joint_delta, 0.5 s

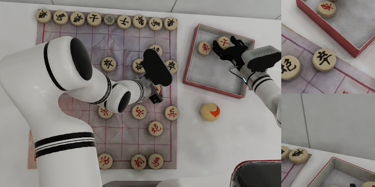R joints 27 95 -151 -74 -36 30 103, 468 -168 37, 79 22 -58, 26 -96 0, 57. L joints -79 -86 24 -89 39 15 34, 316 68 21, 21 -37 -90, -87 -50 0, 57. Camera 153 209 870, 17 -11 -98, -1 -99 11

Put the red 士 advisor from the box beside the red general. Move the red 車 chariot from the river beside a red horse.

R493505505503482498506481 L504502496501505496499482
